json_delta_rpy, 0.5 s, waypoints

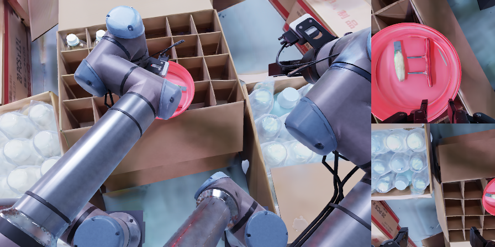R 370 -274 770, 48 0 -88, -2 100 -1, 88. L 445 121 560, 3 3 -100, -95 30 -2, 32. Camera 36 -1 1291, 36 -2 -93, -3 -100 1

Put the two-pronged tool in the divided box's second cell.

{"left": {"position": {"x": 5.9, "y": -14.2, "z": -15.7}, "rotation": {"roll": -1.5, "pitch": 2.0, "yaw": 5.7}, "grip": 0.33}}
